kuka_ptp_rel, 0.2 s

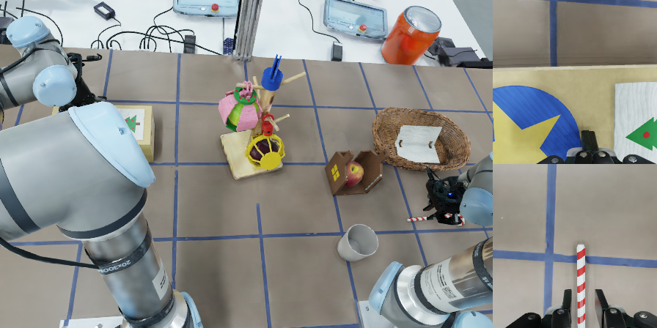R joints 47 -90 139 -139 -89 -137, 353 -516 51, 0 0 -100, 100 7 0, 25. L joints -65 -115 -94 -65 78 24, 623 461 114, 0 -21 -98, 3 -98 21, 0. Camera 1 199 954, 49 -16 -86, -8 -99 14

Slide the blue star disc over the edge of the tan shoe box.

R: GRIP(25.6)
L: PTP_REL {A1 0.73, A2 -0.26, A3 0.43, A4 -0.31, A5 0.05, A6 0.75}
L: GRIP(0.0)
